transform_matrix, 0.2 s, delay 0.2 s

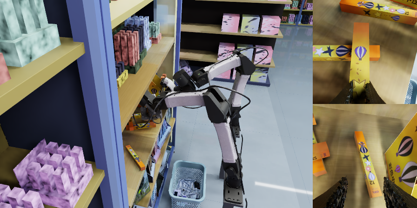R 403 -113 77, 82 -12 -56, -3 -99 16, 46. L 442 16 41, 31 -66 -68, -91 -42 0, 12. Camera 147 1055 783, 21 -82 -53, -97 -24 0
right matrix: 0.567 -0.033 0.823 0.403 0.117 -0.986 -0.120 -0.113 0.815 0.165 -0.555 0.077; gripper: 0.046
left matrix: 0.284 -0.908 0.308 0.442 -0.618 -0.419 -0.665 0.016 0.733 -0.002 -0.680 0.041; gripper: 0.012

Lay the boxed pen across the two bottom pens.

right matrix: 0.630 -0.066 0.774 0.410 0.146 -0.969 -0.202 -0.123 0.763 0.240 -0.600 0.058
left matrix: 0.282 -0.909 0.308 0.442 -0.615 -0.417 -0.669 0.015 0.737 -0.001 -0.676 0.039; gripper: 0.000
